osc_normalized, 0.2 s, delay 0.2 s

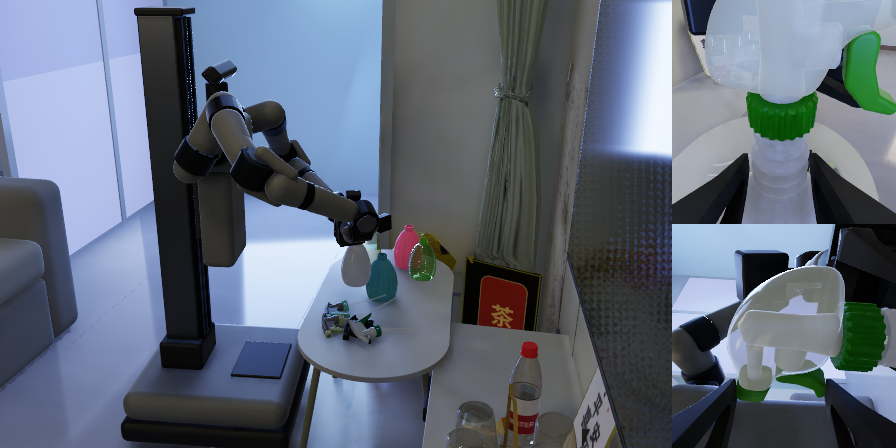R 331 -60 280, -33 94 0, 5 2 -100, 55. L 367 -37 204, 24 -97 -10, -97 -24 2, 39. Camera 501 -1749 876, -10 93 -34, 99 11 0

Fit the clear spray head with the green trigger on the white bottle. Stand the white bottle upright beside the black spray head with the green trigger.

[0.001, 0.002, -0.043, 0.000, 0.000, 0.000, 0.11, -0.002, -0.001, -0.001, 0.000, 0.000, 0.000, 0.59]
